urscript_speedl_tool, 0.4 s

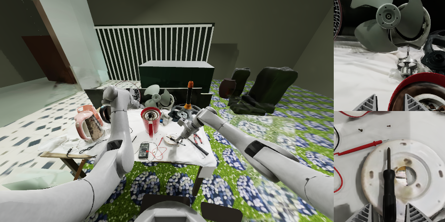R 91 640 574, -38 88 28, 61 0 79, 40. L -212 421 705, 18 64 75, 98 -9 -15, 32. Base. Camera 711, 0 54 84, 100 0 0

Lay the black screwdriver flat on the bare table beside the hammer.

speedl(in_tool([0.009, 0.001, 0.029, 0.00, 0.00, 0.00]), a=5) # right
rq_move(171) # right
speedl(in_tool([-0.001, 0.000, -0.001, 0.00, 0.00, 0.00]), a=5) # left
rq_move(184) # left
set_base([0.000, 0.000, 0.000])
